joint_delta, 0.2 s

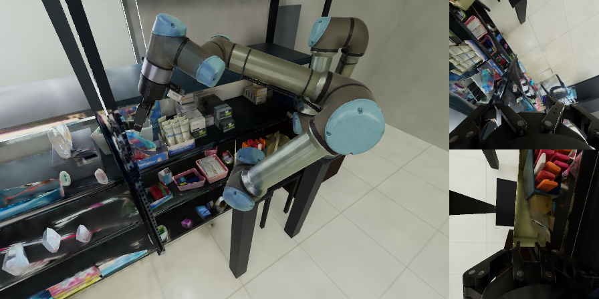R joints 49 -80 159 -180 -90 45, 314 -365 -37, 16 -11 -98, 98 9 15, 38. L joints 130 -126 113 -103 -83 -16, 155 621 409, 24 38 -89, -85 53 0, 88. Camera -482 711 785, 65 -42 -64, -54 -84 1

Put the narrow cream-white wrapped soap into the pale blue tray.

R642547491463496358499
